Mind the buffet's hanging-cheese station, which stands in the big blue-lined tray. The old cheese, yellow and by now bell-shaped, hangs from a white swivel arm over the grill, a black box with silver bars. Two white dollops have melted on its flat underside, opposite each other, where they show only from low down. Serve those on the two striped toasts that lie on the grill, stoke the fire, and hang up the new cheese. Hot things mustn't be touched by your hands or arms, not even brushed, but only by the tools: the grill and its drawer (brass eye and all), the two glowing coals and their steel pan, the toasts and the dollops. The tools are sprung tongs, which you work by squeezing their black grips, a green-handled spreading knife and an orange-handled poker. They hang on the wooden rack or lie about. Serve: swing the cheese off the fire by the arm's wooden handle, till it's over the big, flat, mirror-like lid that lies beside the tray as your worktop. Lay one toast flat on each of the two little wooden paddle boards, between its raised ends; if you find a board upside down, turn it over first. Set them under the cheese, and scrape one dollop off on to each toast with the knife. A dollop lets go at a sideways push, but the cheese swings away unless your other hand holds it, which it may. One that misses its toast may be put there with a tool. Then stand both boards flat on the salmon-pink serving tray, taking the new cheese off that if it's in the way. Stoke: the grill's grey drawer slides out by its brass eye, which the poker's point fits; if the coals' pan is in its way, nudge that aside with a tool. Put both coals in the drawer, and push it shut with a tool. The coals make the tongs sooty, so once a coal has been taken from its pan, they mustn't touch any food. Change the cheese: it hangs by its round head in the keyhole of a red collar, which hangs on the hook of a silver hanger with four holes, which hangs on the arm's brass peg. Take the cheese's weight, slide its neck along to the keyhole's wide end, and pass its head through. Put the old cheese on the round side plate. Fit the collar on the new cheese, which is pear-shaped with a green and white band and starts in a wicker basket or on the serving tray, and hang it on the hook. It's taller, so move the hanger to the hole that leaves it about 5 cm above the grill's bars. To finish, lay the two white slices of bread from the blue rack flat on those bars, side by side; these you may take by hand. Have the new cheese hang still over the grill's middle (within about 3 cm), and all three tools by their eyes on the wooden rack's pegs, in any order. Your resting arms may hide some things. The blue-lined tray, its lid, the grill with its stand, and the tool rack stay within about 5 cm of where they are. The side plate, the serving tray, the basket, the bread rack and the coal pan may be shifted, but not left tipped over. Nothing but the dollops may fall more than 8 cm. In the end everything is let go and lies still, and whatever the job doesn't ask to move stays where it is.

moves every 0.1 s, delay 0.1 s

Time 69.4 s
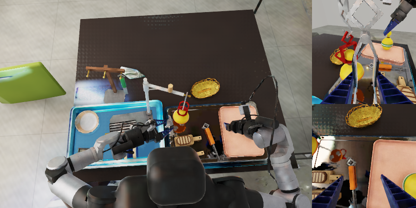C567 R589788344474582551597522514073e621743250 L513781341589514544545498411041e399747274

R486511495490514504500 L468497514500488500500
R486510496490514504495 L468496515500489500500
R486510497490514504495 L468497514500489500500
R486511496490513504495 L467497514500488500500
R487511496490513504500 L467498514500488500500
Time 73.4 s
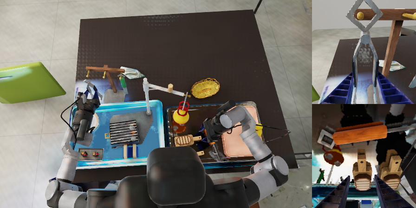C567 R556815333470595496516501401049e611749280 L410785393509515598600498491041e401758258

L496501502
hold
hold
hold
L499500502
L500500505
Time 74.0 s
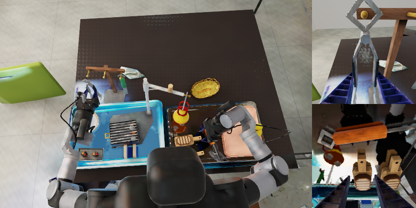C567 R556815333470595496516501401049e611749280 L409786393508515599600498493041e402758259

L501501506
L501501506
L501502506
L501501506
L501501504
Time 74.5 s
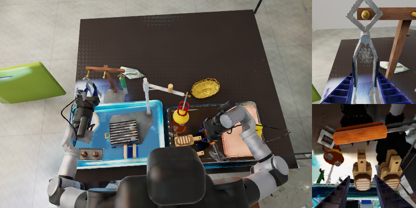C567 R556815333470595496516501401049e611749280 L409786397507515599600498493041e403758262

L501501504
L501501505
L501500506
L501500506
L501500504
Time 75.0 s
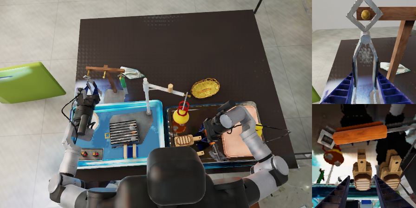C567 R556815333470595496516501401049e611749280 L409786399507515599600498493041e403758265

L501501504
L502501505
L502500506
L501500506
L501500504
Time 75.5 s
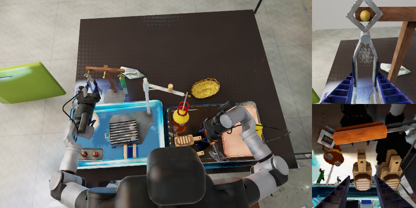C567 R556815333470595496516501401049e611749280 L409786402507515599600498493041e404757268

L501501503
L501502505
L501503506
L501502506
L501502503
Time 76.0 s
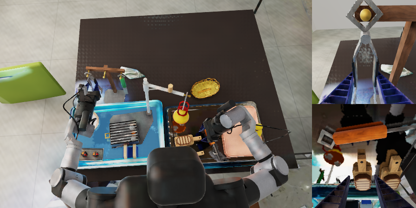C567 R556815333470595496516501401049e611749280 L409787404507515599600498493041e405757270

L501503502
L501505502
L501505503
L501503501
hold
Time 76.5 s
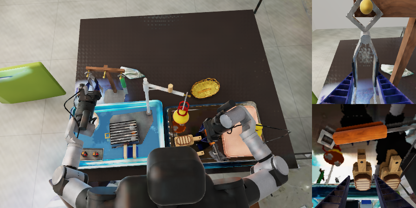C567 R556815333470595496516501401049e611749280 L410788405507515599600498493041e406757272

hold
hold
R497510500 L500501500500501500533
R495521500499501500500 L500501500500501500533
R494524498 L498499492500500500520
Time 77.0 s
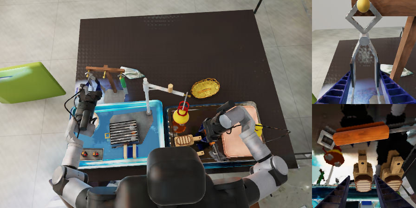C567 R555819333469595496515501401049e610750280 L410788405508515599600498492070e405757270

R495522499 L498497483
R496519499 L496498476
R497517498 L496497475
R498510498 L498498484
R499505498500500500460 L498498487
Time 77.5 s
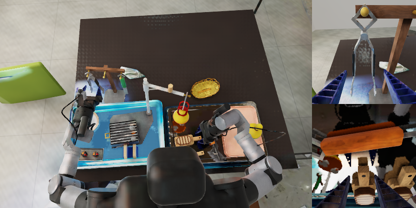C567 R553827333469595495515500401049e607753280 L409787396508515599600497492073e403758262

R500502499500500500460 L498498485
R500501499500500500467 L497500487
R500497499500500500481 L499500494
R500493499500500500481 L499500498
R501492499500500500481 L499501499
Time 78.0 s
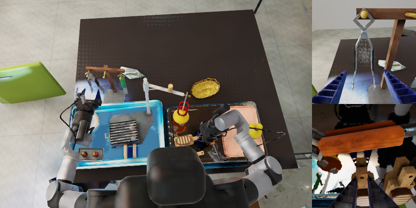C567 R553826332469595496515500401020e607753279 L409785392509514599600497492073e401758258

R501495500 L498502499
R501496500 L498502499
R501495499
R500493500
R500493500
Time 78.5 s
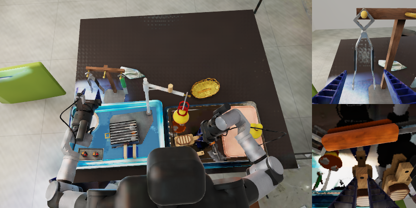C567 R553823332469595496515500401020e608752279 L409786392508515599600498492073e401758258

R500494500
R501497500
hold
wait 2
R503499502500507500490 L511498499498500501500
R505500503499513500490 L521495498496500501500
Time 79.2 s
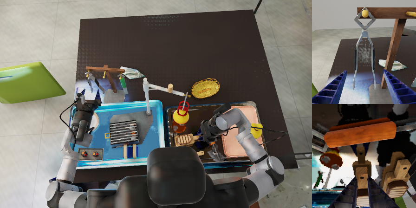C567 R553822333469595497511500401020e609752278 L409786391508517598600499492073e402759257

R506501503500517500490 L530491498496501500494
R507500504501518500490 L531491497496500500494
R506500503500518500490 L532491497496500500493
R505500504500518500490 L532491497496501500500
R500500503501518500490 L532490498496501501494
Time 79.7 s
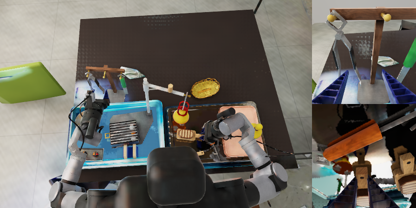C567 R557822335470595506478500403020e611753272 L424783390507525596600499493065e404761258

R495500503501518500490 L533490498496501501500
R489500502500518501490 L534489498496501500494
R486500503500518501490 L533489498496501500500
R480499502501517501490 L533489498496501500494
R476500500500517500490 L533490498496501500500
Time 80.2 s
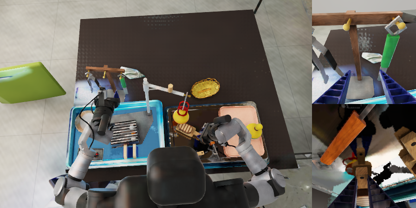C567 R552822337474595517445500416020e608758268 L439780388507534594600500492056e408763263

R472501498500517500490 L531490499496501500495
R469499500501517500490 L529490499496501500500e516505516
R468499500500517501490 L517493500e512505509
R471499501500515501490e470520501 L507495500
R480499500500510500490e478514501
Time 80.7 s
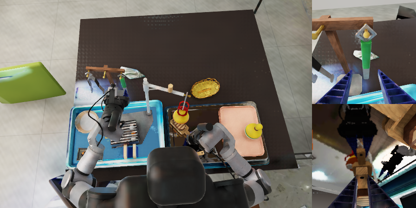C567 R539822337482595524421500439020e598767268 L449777387508539592600500491051e413765269

R485502504500504501490
R489505508501502500490
R491505509
R492504506
R494503506500501500490
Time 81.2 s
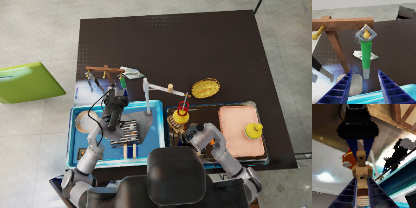C567 R534824339483595525418500443020e591770270 L450777387508539592600500491051e413765269

R494503505
R496504503
R498506501
R498506501
R498505500
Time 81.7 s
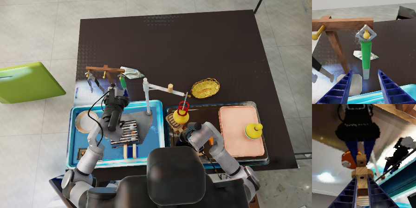C567 R532826341483595525417500444020e589771271 L450777387508539592600500491051e413765269

R499503500
hold
hold
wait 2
R499500500500500500521
R499500500500500500521
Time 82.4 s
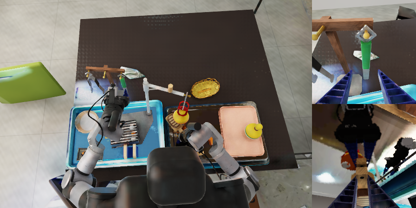C567 R532827341483595525417500444023e589771271 L450777387508539592600500491051e413765269

R500500500500500500517
hold
hold
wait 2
R501489498
R503477495
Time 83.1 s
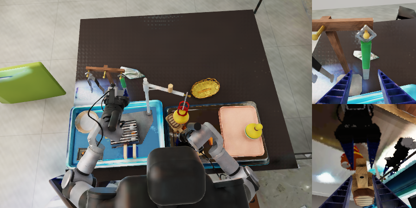C567 R532826340483595525418500443040e590770271 L450777387508539592600500491051e413765269

R505469495
R506468494501499500500
R509474491501492500500
R513481487501486500500
R516492486500484500500e531481495
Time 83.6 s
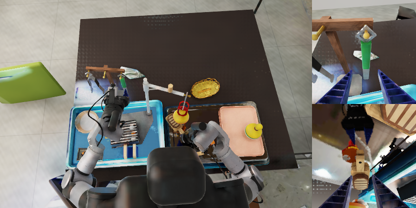C567 R536812335480595523425500434040e596767271 L450777387508539592600500491051e413765269

R515499487500483500500e530480493
R516502487500483499500
R514502486500483500500
R515502487500483500500
R516503487500484500500
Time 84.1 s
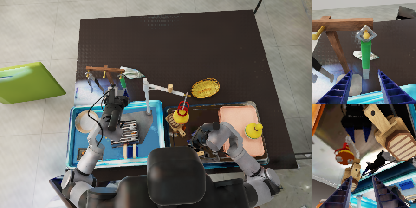C567 R542813327473595515451500413040e608758268 L450777387508539592600500491051e413765269

R515502487500484500500
R515502486500483499500
R515502487500483499500
R515502487500483500500
R515502487500483500505
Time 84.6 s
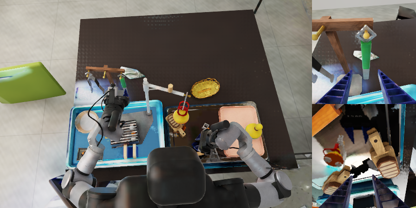C567 R549813320469595506483501401040e614752265 L450777387508539592600500491051e413765269

R514503487499484499505
R509502493499491500500
R508501493500492500500
R508501492500490500500
R509501492500491499500
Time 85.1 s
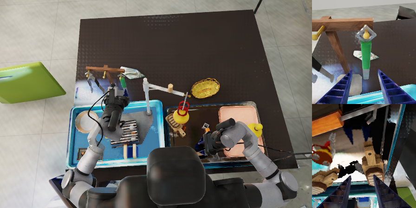C567 R554814315468595499505501400044e617748264 L450777387508539592600500491051e413765269

R507501494500494499500
R505501494499495500500
R505500495499494500500
R506501495500494499500
R505501495500494499500
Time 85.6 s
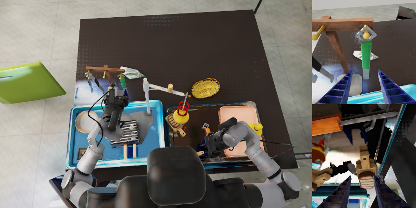C567 R556815313469595496517501401044e619746264 L450777387508539592600500491051e413765269

R505501494499494500500
R504500496
R502500499
hold
hold
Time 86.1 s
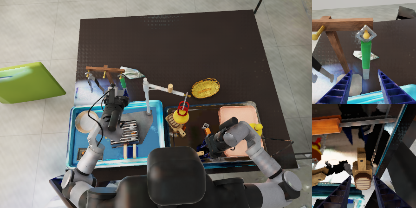C567 R557815311469595493522500402044e619746264 L450777387508539592600500491051e413765269

R499510500
R498521500500501499500
R495524499
R495521498
R497512498
R498510499
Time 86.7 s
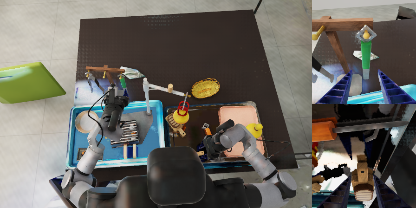C567 R556824311470595494521500402044e616750263 L450777387508539592600500491051e413765269

R497512500
R497509499
R499503500500500501460
R500501501500500500460
R500500500500501500471
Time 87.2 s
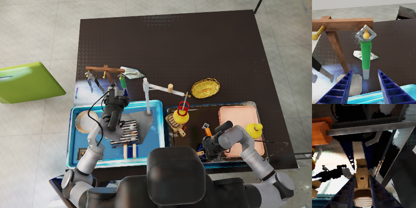C567 R555827311470595494521500402020e615751263 L450777387508539592600500491051e413765269

R499500500500500500482
R500500500500500500481
R500500500500500500481
R500494500
R500489500
R500486501
